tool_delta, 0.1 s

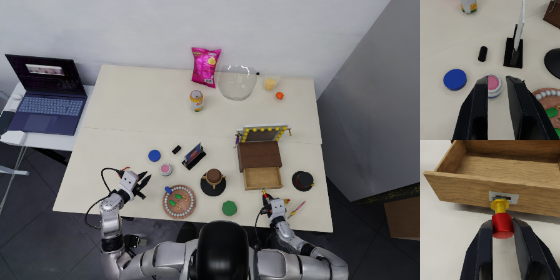R 249 953 159, -22 44 87, 97 1 24, 18. L -227 827 218, 53 42 74, 81 0 -58, 16. Camera 1001, 1 92 40, 100 -1 0

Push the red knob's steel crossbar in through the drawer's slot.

R501503503491500503482 L500500500500500500502
